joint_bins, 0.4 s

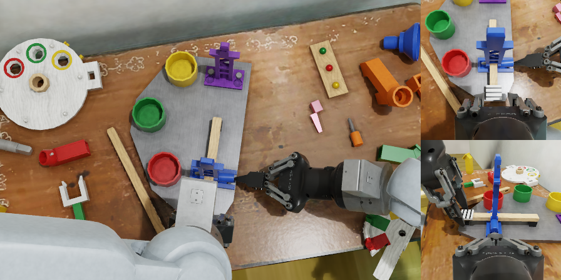R joints -1 36 -75 91 50 8 -29, 435 -36 28, 13 83 -54, 99 -14 3, 0. L joints 153 65 -90 -117 -150 -5 -63, 376 18 39, 28 -5 -96, -14 -99 1, 46. Camera 308 -7 864, 23 2 -97, 0 -100 -2

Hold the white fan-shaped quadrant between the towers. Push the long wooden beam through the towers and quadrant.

140 111 130 140 125 126 115 0 121 123 116 112 110 100 109 118
